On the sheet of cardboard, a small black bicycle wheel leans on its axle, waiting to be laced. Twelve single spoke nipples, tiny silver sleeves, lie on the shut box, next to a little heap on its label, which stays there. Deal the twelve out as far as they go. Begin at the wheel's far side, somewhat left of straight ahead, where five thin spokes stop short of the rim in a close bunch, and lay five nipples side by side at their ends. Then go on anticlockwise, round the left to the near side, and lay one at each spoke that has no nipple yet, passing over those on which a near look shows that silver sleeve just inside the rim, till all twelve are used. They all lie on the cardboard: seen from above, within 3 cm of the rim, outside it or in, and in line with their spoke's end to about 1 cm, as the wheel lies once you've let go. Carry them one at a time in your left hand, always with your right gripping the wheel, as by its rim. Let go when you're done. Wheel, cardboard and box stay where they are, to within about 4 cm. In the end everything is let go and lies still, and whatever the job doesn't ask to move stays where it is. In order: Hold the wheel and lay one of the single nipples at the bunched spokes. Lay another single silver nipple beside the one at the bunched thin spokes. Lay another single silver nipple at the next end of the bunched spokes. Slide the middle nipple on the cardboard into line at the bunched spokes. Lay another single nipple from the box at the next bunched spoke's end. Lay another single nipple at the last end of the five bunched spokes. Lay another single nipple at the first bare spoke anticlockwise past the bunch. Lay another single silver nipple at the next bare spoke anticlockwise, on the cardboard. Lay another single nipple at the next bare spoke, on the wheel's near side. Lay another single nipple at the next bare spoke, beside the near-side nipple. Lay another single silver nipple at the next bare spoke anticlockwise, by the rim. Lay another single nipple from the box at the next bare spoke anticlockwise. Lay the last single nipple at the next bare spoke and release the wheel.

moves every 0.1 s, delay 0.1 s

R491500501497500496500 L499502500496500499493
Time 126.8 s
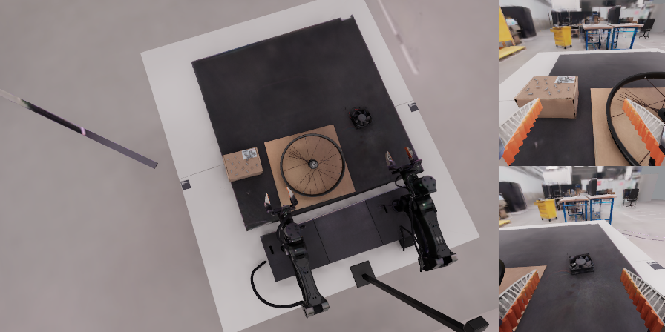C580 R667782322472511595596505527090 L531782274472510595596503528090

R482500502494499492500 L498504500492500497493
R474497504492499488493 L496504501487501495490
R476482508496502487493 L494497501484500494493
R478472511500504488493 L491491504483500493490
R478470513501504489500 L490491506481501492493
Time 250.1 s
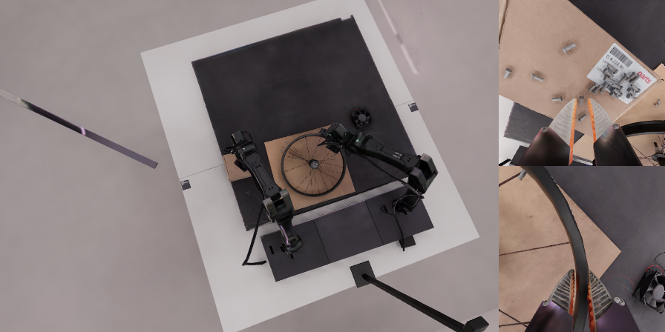C580 R599805340486592537551474582014 L498803309500600501566499575014

L503513497497500498500
L503508498
L502505498
L502505498
L502505498
L502505498
L501505498
L501505498
L502505498
L502505498
L502505498
L502505498
L502505498499499499495
L502505498499499499495
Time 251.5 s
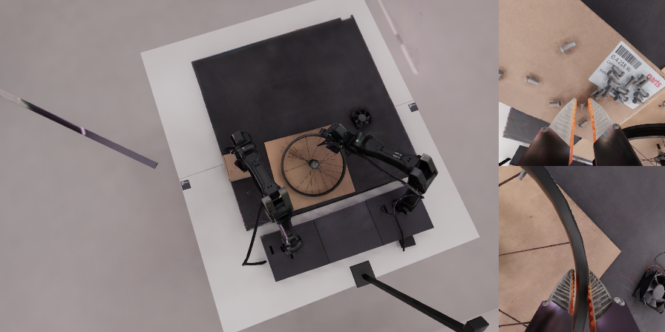C580 R599805340486592537551474582014 L498806308501600499566500575013

L501505498499499499495
L501505497
L501505497
L502505498
L502505498
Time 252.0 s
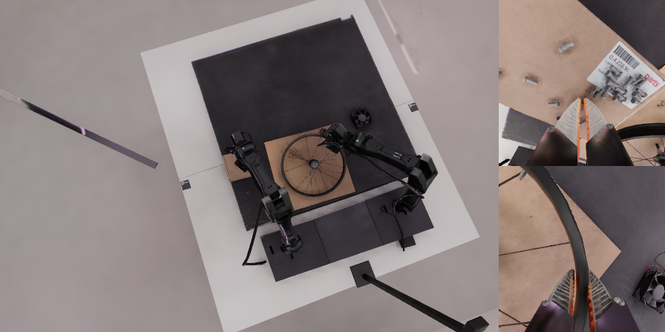C580 R599805340486592537551474582014 L498806309501600500566499575005

L502505498
L500491499502500501500
L500477500505500503500
L508467496503498502495
L516456492501497500495
L528456498500495497500
L539456508501494495506
L536461513502494496500
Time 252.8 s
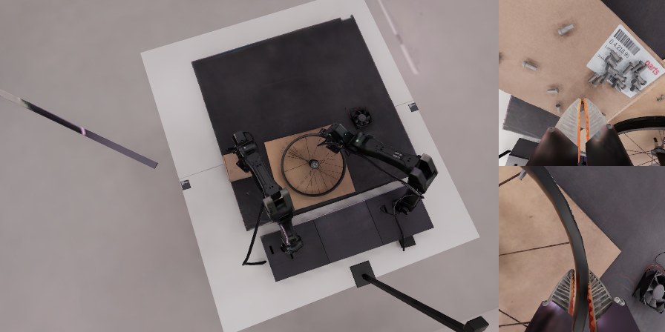C580 R599805340486592537551474582014 L502803308503600497565500576004

L537470516502494494500
L537480517501492492500
L539488520500491490500
L543497523499491489500
L544501523499491489500
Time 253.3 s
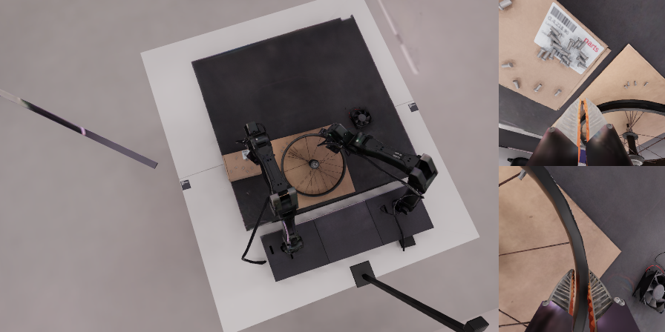C580 R599805340486592537551474582014 L515798316509600500561495579005

L544501524500491489500
L531495516500492492500
L529496516500492492500
L527497514500492493500
L528499514500492493500
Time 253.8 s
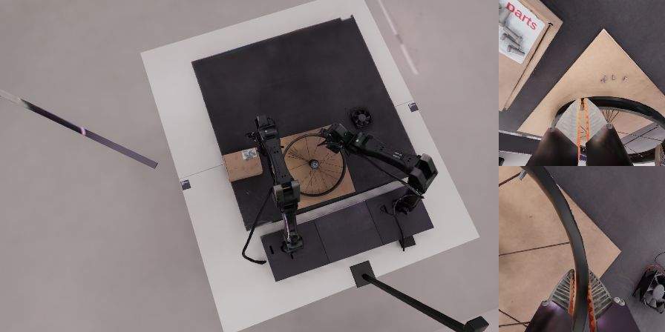C580 R599805340486592537551474582014 L527802324518598500556490582005

L527498512499494494500
L522498513500494494500
L517497511500493495500
L514497507499494495500
L513496507500494496500
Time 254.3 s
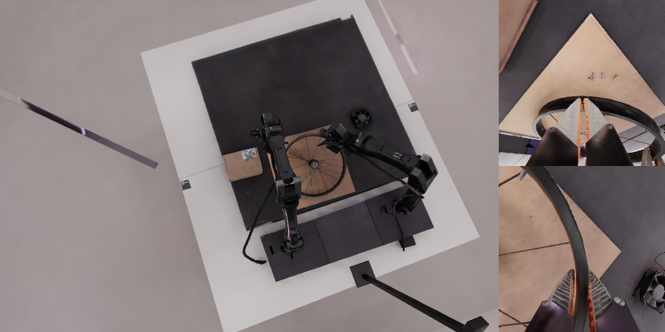C580 R599805340486592537551474582014 L534807328523597498551490586005

L512495507500495497500
L511495506500496497500
L510497506500497498500
L508498505
L507495505
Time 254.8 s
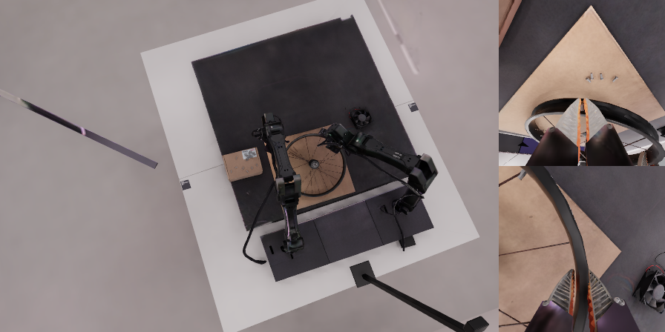C580 R599805340486592537551474582014 L536810328525597496548491587005

L507493505
L506492505
L506493504
L506493504
L506493504
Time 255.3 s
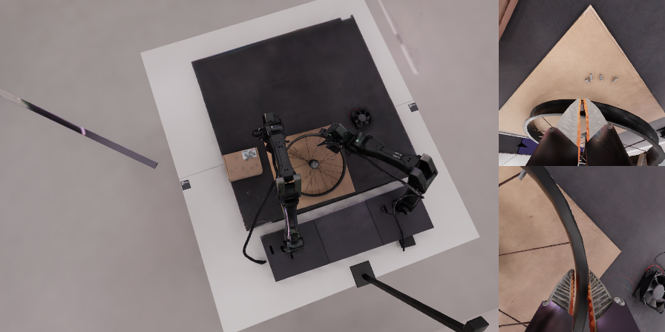C580 R599805340486592537551474582014 L537810329525597496547491588005

L505493504
L504493503
L502494502
L500496501
L500496500
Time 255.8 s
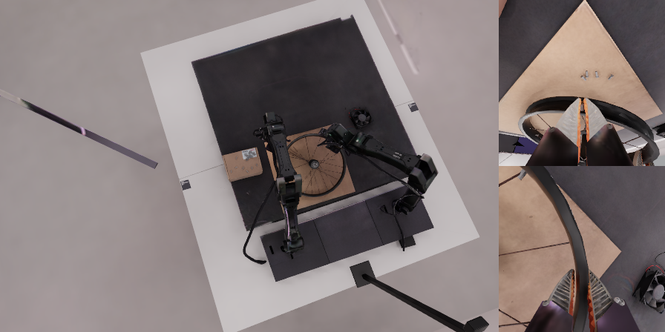C580 R599805340486592537551474582014 L538809330526596497546490588005

L499497500
L500499498
L500499498
L500499498
L500499498
L500499498
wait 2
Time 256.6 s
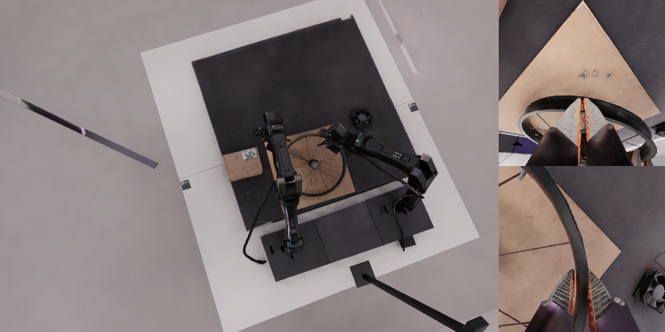C580 R599805340486592537551474582014 L538809330526596498546489588005

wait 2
L500506499498500500500
L500513498496500499500
L500522496494500499500
L501533494492500499500
L501538491490500498500
L502537491490500498500
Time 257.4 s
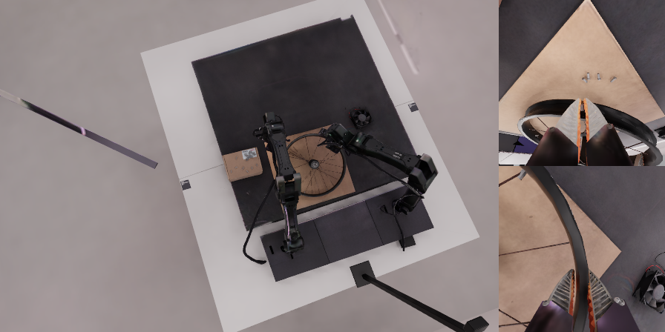C580 R599805340486592537551474582014 L538813329527596494546493589005

L501532492492501498500
L501526492493500499500
L501520493495500499500
L501519494495501499500
L501519493495501499500
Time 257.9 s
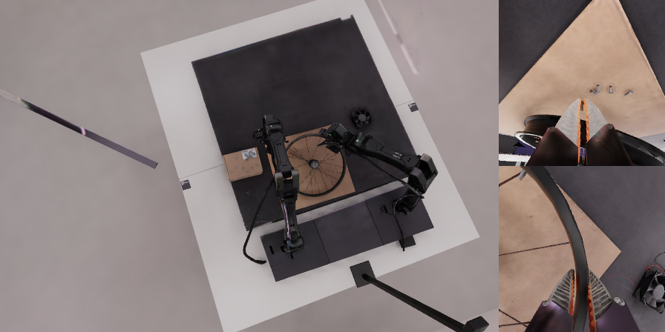C580 R599805340486592537551474582014 L539820327528595487546498589005

L501521493494500499500
L501519493495500499500
L501516494496501499500
L501515494496501499500
L501517494495500499500
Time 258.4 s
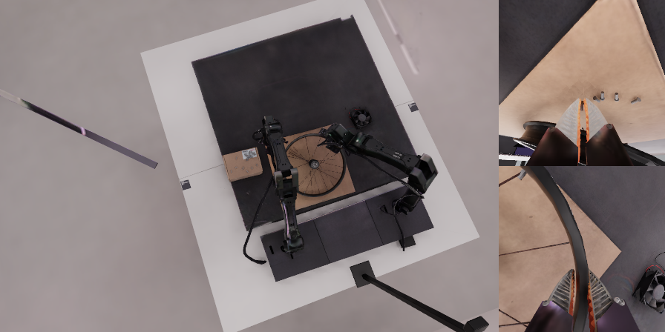C580 R599805340486592537551474582014 L539824327529594485546500589005

L501516494496500499500
L501514494496500499500
L501510496
L501510496
L501509496
L501509496
L501509496
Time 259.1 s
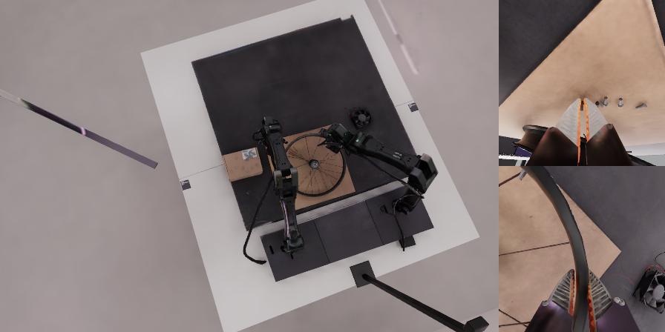C580 R599805340486592537551474582014 L539826326529594483546502589005

L500506497
L500504498
L500504498
L500504498
L500504498
L500503498
L500504498
L500503498
L501503498
L500503498
L500503498
L500503498499500500514
L500503498499500500509
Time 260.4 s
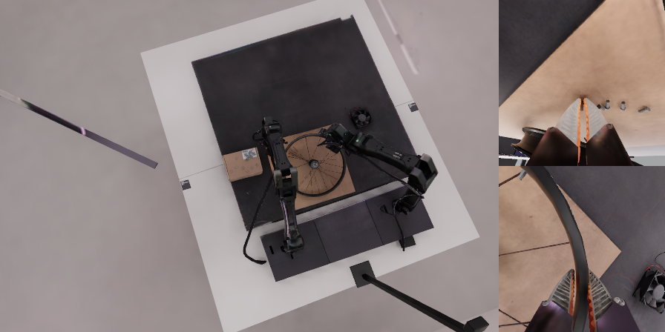C580 R599805340486592537551474582014 L539827325530594482546503589006

L501503499500501500505
L503503503
L502503502
L502503502
L502503502
L502496504503501501500
L501488507505501501500
L500474510508501502500
L499460514512501503500
L499445517516501503500
L498430520520501504500
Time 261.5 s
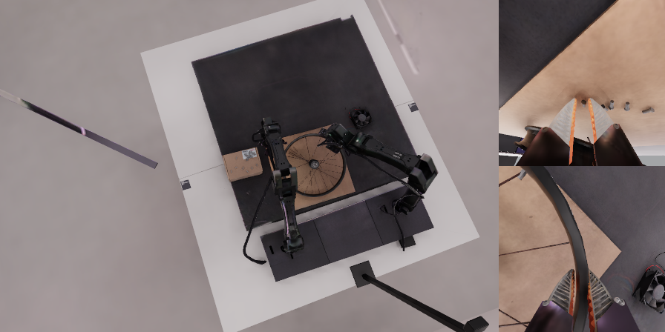C580 R599805340486592537551474582014 L539827325530593481545504589014

L497431519519501504500
L495416516522505507500
L494431512518505506500
L494420509520510509500
L485420504520515512505
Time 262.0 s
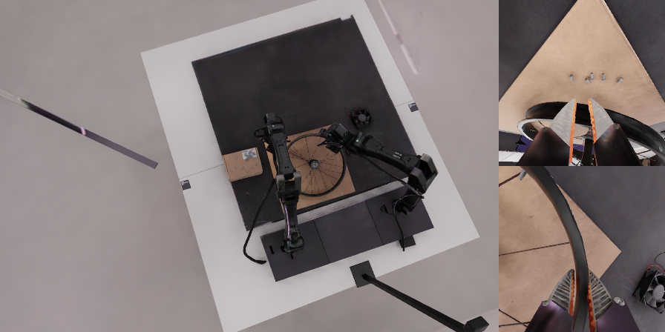C580 R599805340486592537551474582014 L540814328528596492548493587014

L484430502518513512505
L476428499519515514500
L465430497518518516500
L455432495518521518500
L447436493517522518500
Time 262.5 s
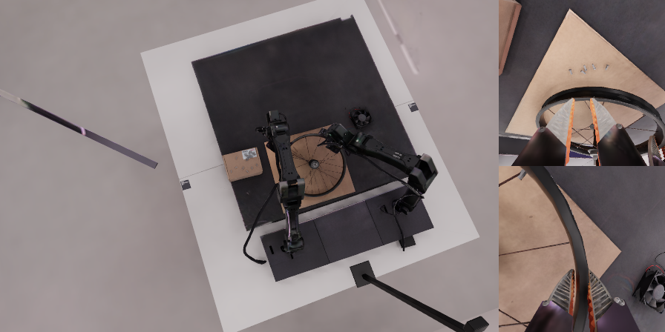C580 R599805340486592537551474582014 L537801329519598501565487575018

L453443495515516515500
L451442495516516515500
L462444496515514513500
L457444494515517513500
L449446492514519514500
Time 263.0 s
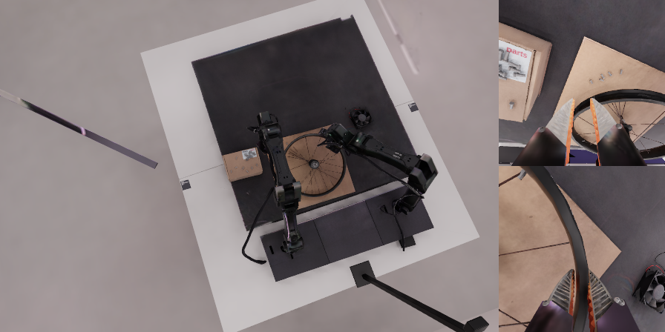C580 R599805340486592537551474582014 L525797327512599504580488559018

L451448493514517513500
L449456491512518513500
L450464490509520512500
L452469490508520512500
L449475491507520512500
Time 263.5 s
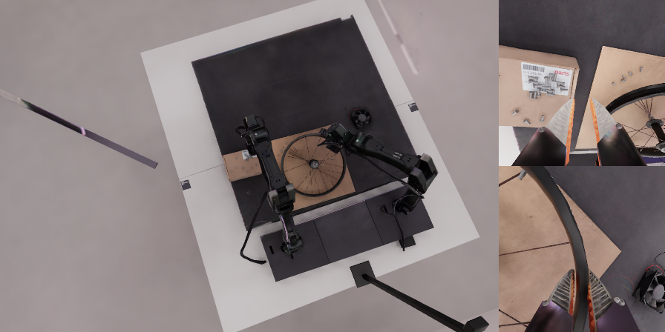C580 R599805340486592537551474582014 L511794324508599507591490540018

L449484490504520512500
L451488492504519512500
L461487494503515510500
L465484494504514510500
L468480495504514510500
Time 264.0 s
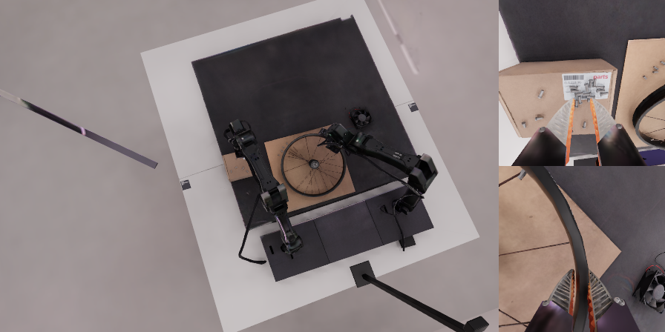C580 R599805340486592537551474582014 L498798321505600506598493520018

L469479494504514510500
L469479494504512510500
L472479494504510510500
L473478495504511510500
L474478496504514510500
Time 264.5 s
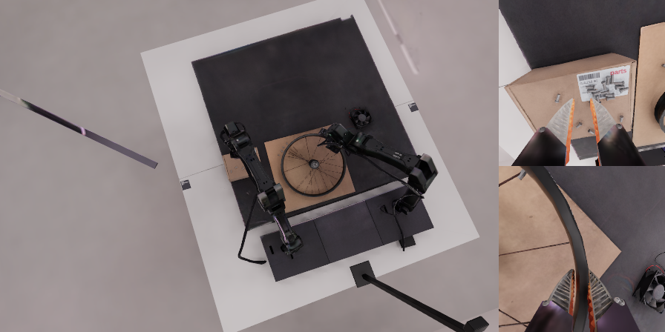C580 R599805340486592537551474582014 L493799319504600504600496505018

L474479496504516509500
L475478497504513509500
L476477497504516509500
L478475497504521509500
L480475497504517509500
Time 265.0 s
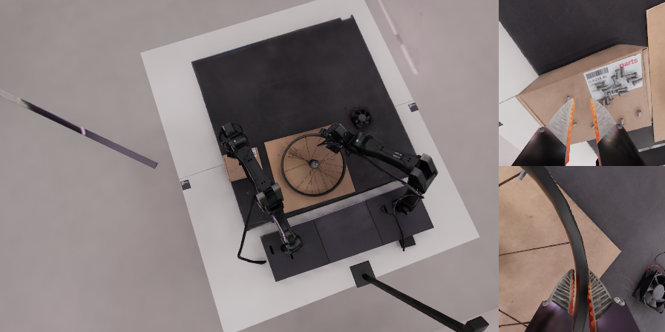C580 R599805340486592537551474582014 L490801318503600504599498486018

L482475496504511508500
L483475496504505507500
L483475496504502507500
L483475496504500507500
L484475496504499507500
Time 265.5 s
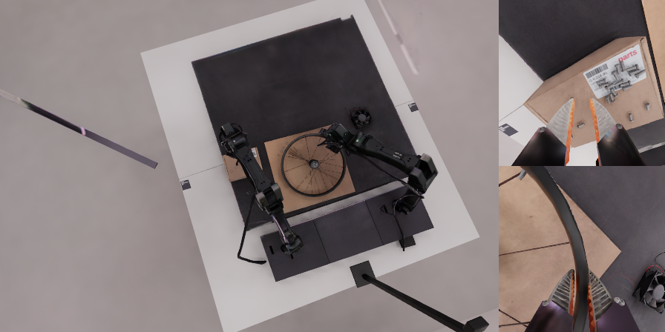C580 R599805340486592537551474582014 L489800319502600504596499473018

L486476496504499506500
L491479498504499505500
L496480500504500504500
L500482501504500503500
L501485502503500502500
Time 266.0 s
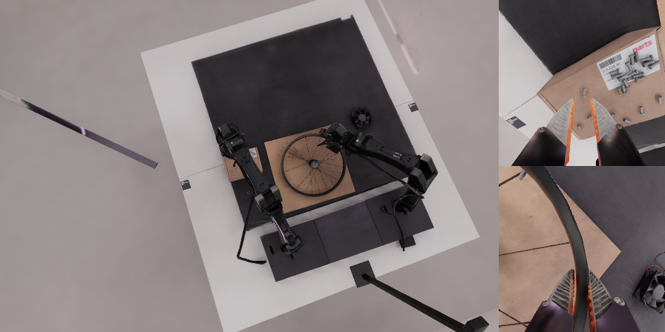C580 R599805340486592537551474582014 L485797317497600505597504474018

L501492501
hold
L502505500
L502505500
L502504500
L502504500
L502504500
L501504500
L501504500
L501504500
L501504500
L501514499497499498500
L501523498496499497500
L501524498495499497500
L501530498494499496500
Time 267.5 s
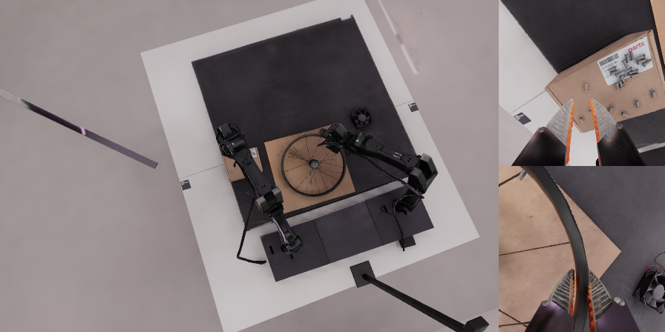C580 R599805340486592537551474582014 L485794317496600507596506474018

L500531499494499496500
L500530499495499496500
L501526499495499496500
L501520500497499497500
L501520500497499497500
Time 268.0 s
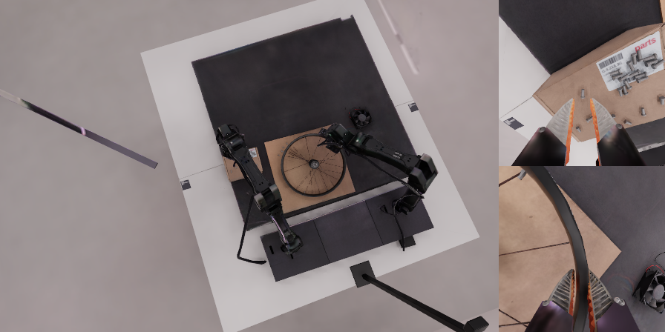C580 R599805340486592537551474582014 L485801317499600502597501474018

L501519500497499497500
L501519500497499498500
L501520500497499497495
L501518499497499498495
L501518499497499498500
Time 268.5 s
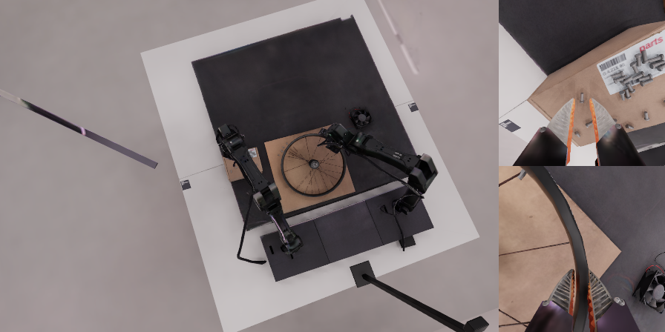C580 R599805340486592537551474582014 L485803316500600500597500474015

L501518499497499498500
L501518499497499498500
L501518499497499498500
L501518499497499498500
L501517499497499498500
L501515499498499498500
L500509501
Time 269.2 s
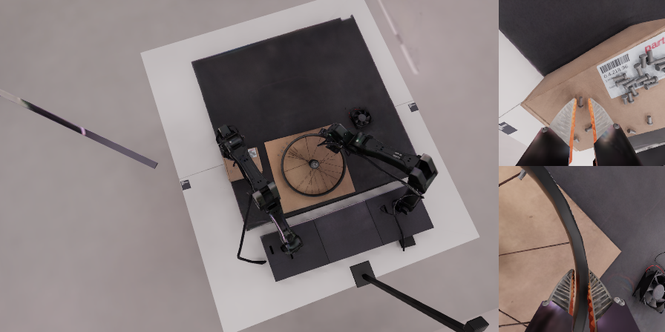C580 R599805340486592537551474582014 L486806316501600498597498474014

L500507501
L501507501
L501507501
L500507501
L501507500
L501506500
L501506500
L501506500
L501506501
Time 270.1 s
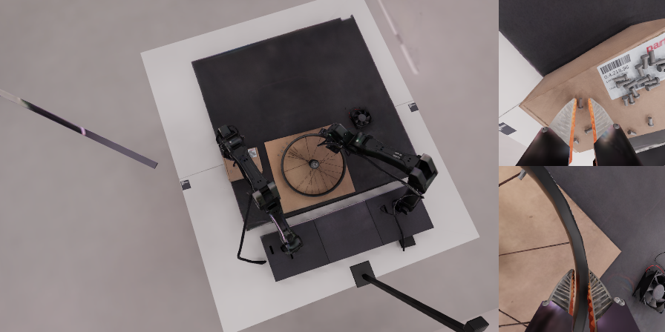C580 R599805340486592537551474582014 L486806316501600498597498475014

L501507501
L501507501
L500508500
L500508500
L501508500
L501508500499500499495
L501508500498500499495
L501508500498500499495
L500508500
